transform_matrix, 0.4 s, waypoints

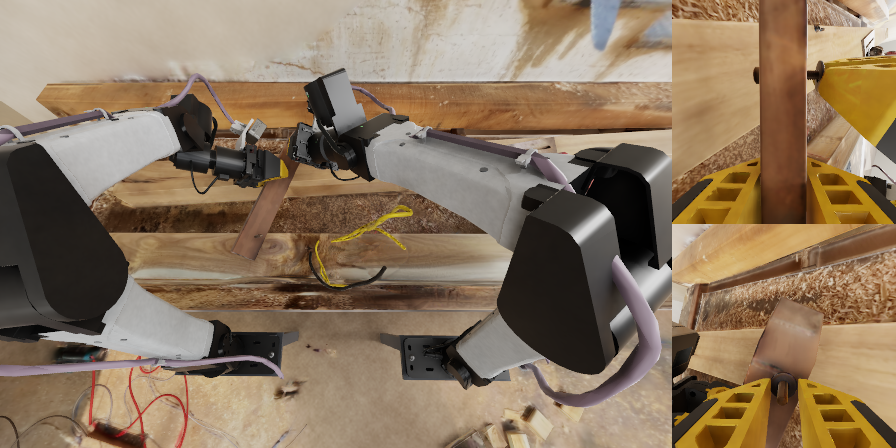R 408 93 149, 49 57 -66, 15 -80 -58, 17. L 361 137 128, 18 -80 -58, -20 -60 77, 21. Camera 58 7 553, 40 1 -92, 1 -100 -1
right matrix: 0.861 0.150 0.486 0.408 -0.184 -0.798 0.574 0.093 0.474 -0.584 -0.659 0.149; gripper: 0.017
left matrix: 0.964 -0.197 0.180 0.361 0.025 -0.604 -0.797 0.137 0.266 0.773 -0.577 0.128; gripper: 0.021

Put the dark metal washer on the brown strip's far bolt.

right matrix: 0.864 0.149 0.481 0.407 -0.182 -0.798 0.574 0.093 0.470 -0.583 -0.662 0.147; gripper: 0.012
left matrix: 0.965 -0.188 0.183 0.362 0.025 -0.628 -0.778 0.141 0.261 0.755 -0.602 0.124; gripper: 0.000
